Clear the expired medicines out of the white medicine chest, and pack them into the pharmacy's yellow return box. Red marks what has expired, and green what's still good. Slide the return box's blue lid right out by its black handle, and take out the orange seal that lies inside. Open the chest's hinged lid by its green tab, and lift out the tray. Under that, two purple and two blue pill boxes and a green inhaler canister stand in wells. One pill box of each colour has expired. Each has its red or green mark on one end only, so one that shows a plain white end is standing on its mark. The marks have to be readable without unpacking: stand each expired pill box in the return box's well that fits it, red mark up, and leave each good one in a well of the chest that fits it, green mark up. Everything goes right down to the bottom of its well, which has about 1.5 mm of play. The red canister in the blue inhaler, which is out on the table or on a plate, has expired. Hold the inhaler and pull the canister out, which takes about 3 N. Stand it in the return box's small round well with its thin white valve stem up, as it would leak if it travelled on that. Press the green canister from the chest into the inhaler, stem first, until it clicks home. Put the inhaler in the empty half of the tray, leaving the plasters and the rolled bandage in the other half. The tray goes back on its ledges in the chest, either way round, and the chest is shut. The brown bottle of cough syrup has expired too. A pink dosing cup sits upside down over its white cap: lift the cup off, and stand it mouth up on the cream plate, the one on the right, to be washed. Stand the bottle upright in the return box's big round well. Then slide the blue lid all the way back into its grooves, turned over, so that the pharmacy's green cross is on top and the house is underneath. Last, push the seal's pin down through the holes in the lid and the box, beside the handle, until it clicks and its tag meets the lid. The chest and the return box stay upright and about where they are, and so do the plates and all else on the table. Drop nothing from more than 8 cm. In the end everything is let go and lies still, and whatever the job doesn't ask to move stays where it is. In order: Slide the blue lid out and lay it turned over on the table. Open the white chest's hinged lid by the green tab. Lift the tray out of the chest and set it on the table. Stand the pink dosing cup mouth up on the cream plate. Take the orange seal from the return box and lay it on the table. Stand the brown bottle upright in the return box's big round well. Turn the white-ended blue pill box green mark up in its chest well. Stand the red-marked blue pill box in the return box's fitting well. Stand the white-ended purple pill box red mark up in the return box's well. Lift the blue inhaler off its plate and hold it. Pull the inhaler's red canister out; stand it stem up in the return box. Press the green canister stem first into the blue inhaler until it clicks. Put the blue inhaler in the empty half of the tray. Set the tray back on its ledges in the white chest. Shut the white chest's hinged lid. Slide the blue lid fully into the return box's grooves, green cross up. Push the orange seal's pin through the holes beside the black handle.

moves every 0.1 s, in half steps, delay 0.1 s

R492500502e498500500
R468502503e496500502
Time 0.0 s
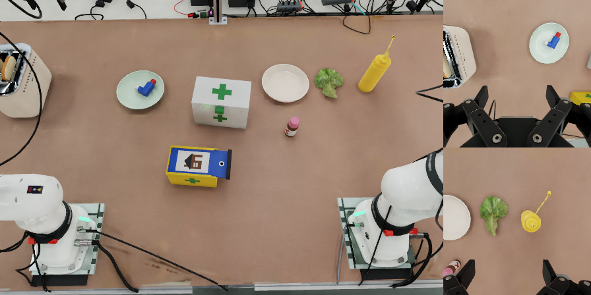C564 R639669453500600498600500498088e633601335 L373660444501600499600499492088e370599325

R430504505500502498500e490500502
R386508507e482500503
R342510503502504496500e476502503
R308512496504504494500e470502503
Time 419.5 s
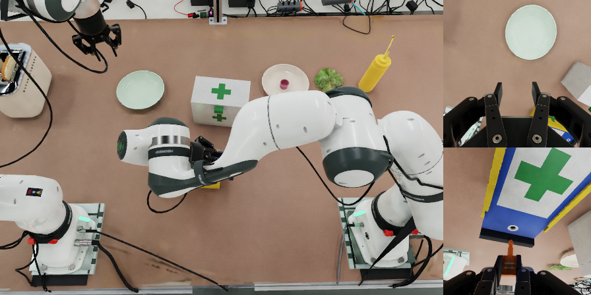C564 R502726353567571522468501595021e564636327 L409687425500600500594500535049e376598311

R494520500
R492516500
R492514502
R490512502
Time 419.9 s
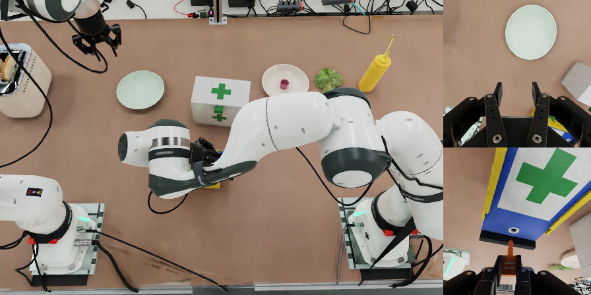C564 R502727353568570522468501595022e563637327 L409687425500600500594500535049e376598311

R490512502
R490510502
R490504502
R490500502
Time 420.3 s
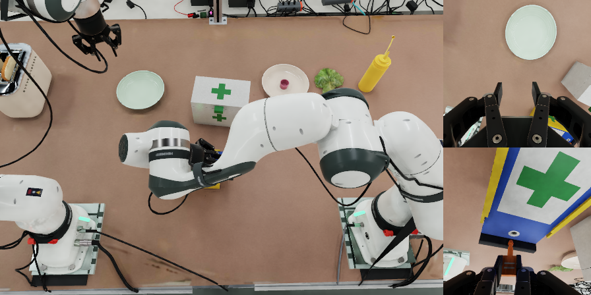C564 R502729353568570522468502595022e563638327 L409687425500600500594500535049e376598311

R492498502
R496496500
hold
R504496500
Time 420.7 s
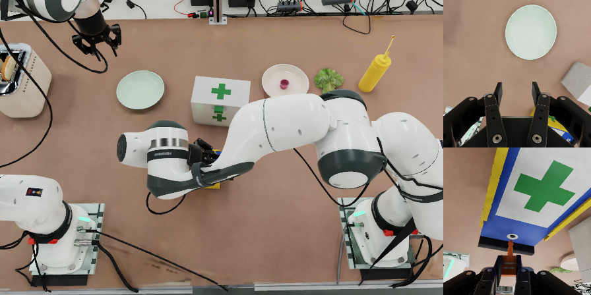C564 R500729353567571522468501595022e562639327 L409687425500600500594500535049e376598311

R506498502
R506498502
R506498500
R504498500
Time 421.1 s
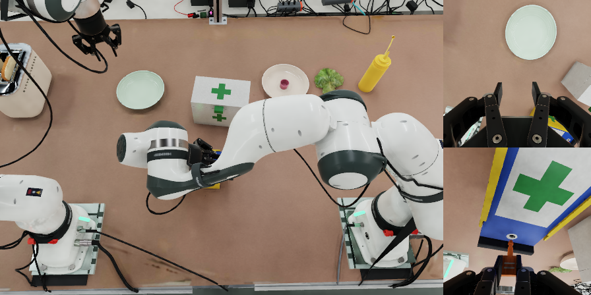C564 R500729353567570522468501595022e562639326 L409687425500600500594500535049e376598311

R504498498
hold
hold
hold
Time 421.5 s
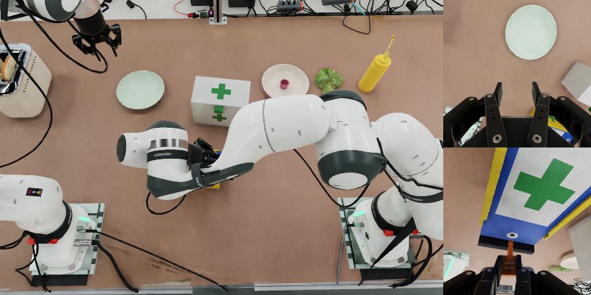C564 R501729353568570522468501595022e562639326 L409687425500600500594500535049e376598311

hold
R500506500
R500512500
R500514500
R500512500
R498508502
R498506502
R496504502
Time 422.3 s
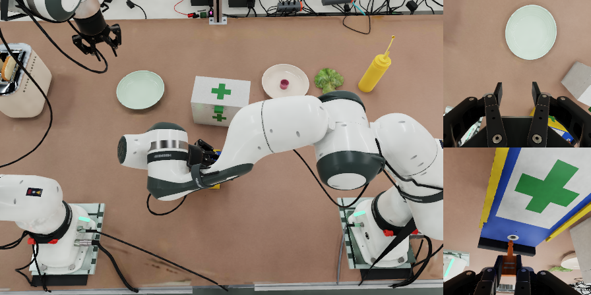C564 R501730353568570522468501595022e562640326 L409687425500600500594500535049e376598311

R496504500
R496504500
R496504500
R496504500
R498502502
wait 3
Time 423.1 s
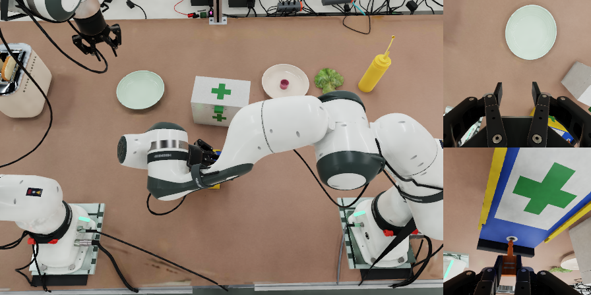C564 R500730353568570522468501595022e562640327 L409687425500600500594500535049e376598311

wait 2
R502506498
R502512500
R502518500
R502518500
R502512500
R502506498
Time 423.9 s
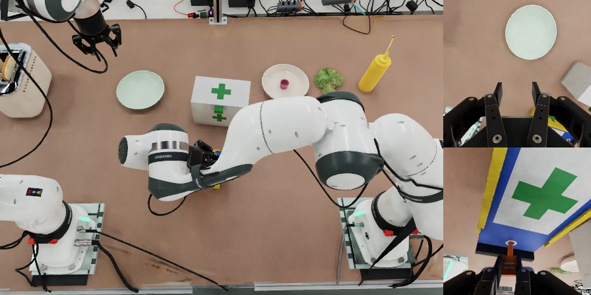C564 R501732353568570522468501595021e561640327 L409687425500600500594500535049e376598311

R500502498
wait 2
R500510498
R500516498
R500516498
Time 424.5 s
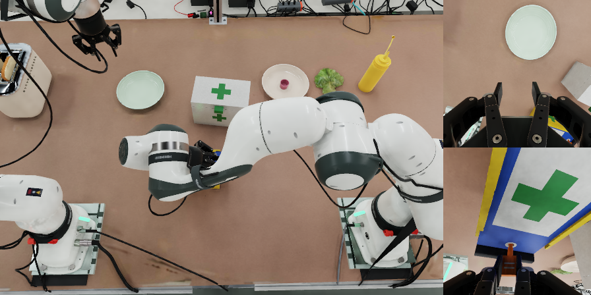C564 R501733353568570522468501595021e561641327 L409687425500600500594500535049e376598311

R500520498
R498520498
R498520498
R498520498
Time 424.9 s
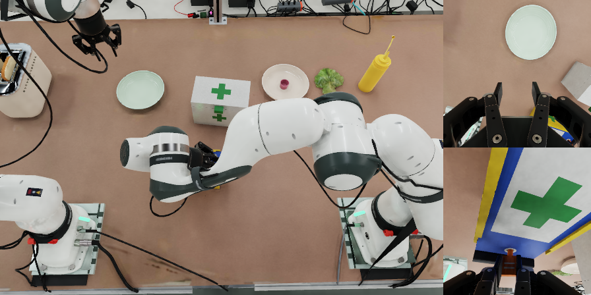C564 R501735353568570522468501595021e561641327 L409687425500600500594500535049e376598311

R498522498
R498520498
R498516498
R498510498
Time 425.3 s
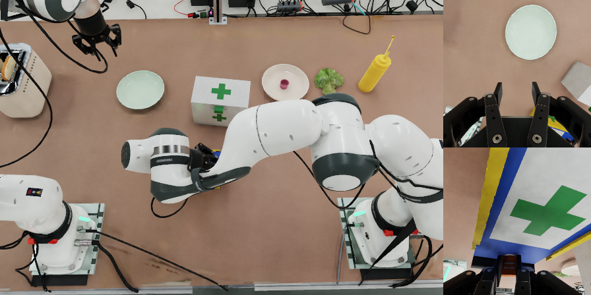C564 R501737353568570523468501595021e560642327 L409687425500600500594500535049e376598311

R498510498
R498510498
R498510498
R498510498
R498510498
R498510498
R498510498
R498510498
R498510498
R498510498
R498510498
R498504498
R498500498
R498500498498500502519
R498500498498500502519
R498500498498500502519
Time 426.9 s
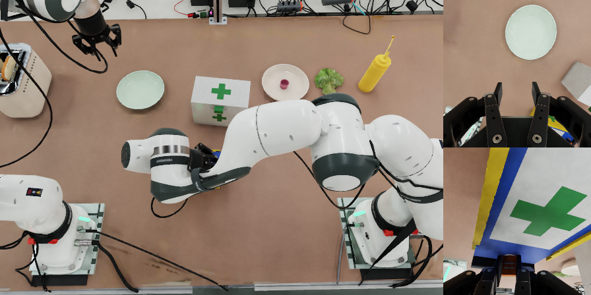C564 R500738353567570523468501595030e560642327 L409687425500600500594500535049e376598311

R502496498498502500510
R504494498
R504494498
R504494498
R504494498
R504494498
R504494498
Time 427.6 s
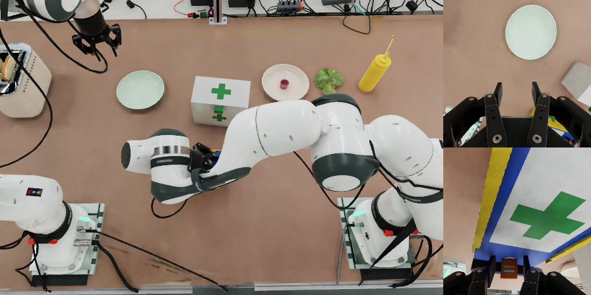C564 R500738353567570522468501595040e560642327 L409687425500600500594500535049e376598311

R502494498
R494476496
R488456493
R478432493
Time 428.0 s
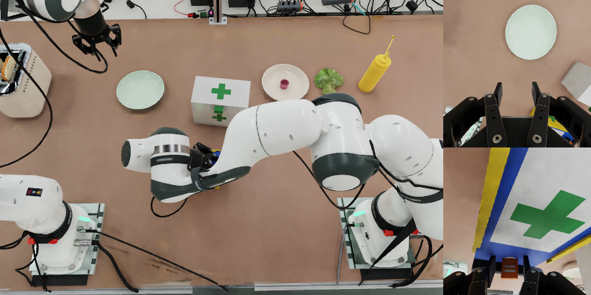C564 R500736353568571521469501595040e560642326 L409687425500600500594500535049e376598311

R468414491500498500500
R460404492500498506500
R454402494497500512500
R450396498495502518500
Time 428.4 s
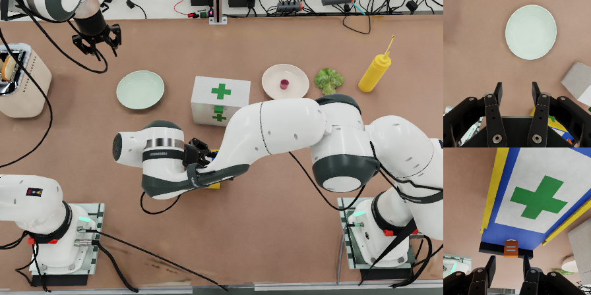C564 R495726352565573520471500596040e561641326 L409687425500600500594500535049e376598311

R450390504493506522500
R456400506493504520500
R464414506495504518500
R478446505496502510500
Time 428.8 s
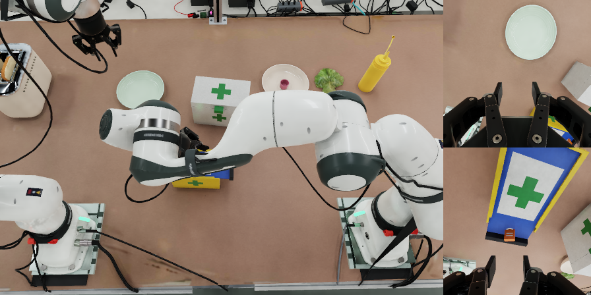C564 R488712352557581515475499597040e562639326 L409687425500600500594500535049e376598311

R490470502
R498486502
R502492502
R502494500
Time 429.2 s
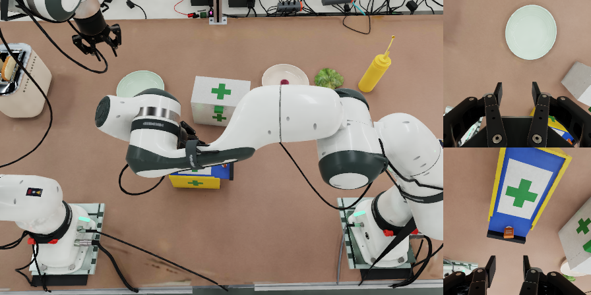C564 R487709352555583514476500597040e563638326 L409687425500600500594500535049e376598311

R502494500
R500494502
R498494502
R496498502
R496500502
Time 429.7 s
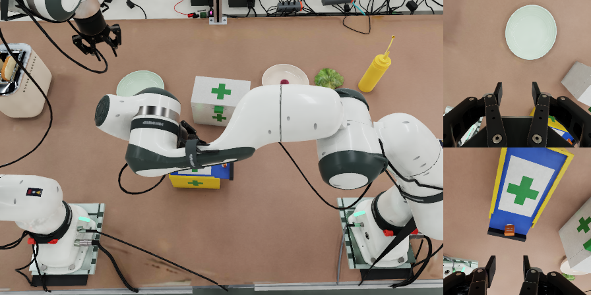C564 R487708352555582514475501597040e562638326 L409687425500600500594500535049e376598311

R496502500
hold
hold
hold
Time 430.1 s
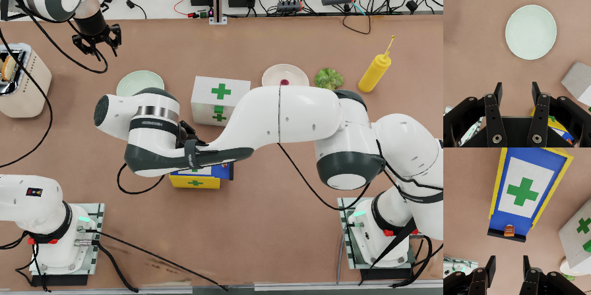C564 R487709352555582514475501597040e562639326 L409687425500600500594500535049e376598311

hold
hold
hold
hold
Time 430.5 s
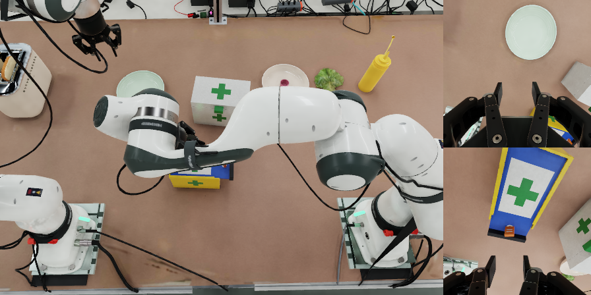C564 R487708352555582514475501597040e562639326 L409687425500600500594500535049e376598311

hold
hold
hold
hold
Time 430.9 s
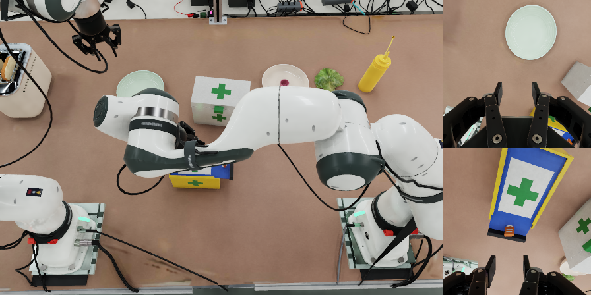C564 R487708352555582514475501597040e562639326 L409687425500600500594500535049e376598311

hold
hold
hold
hold
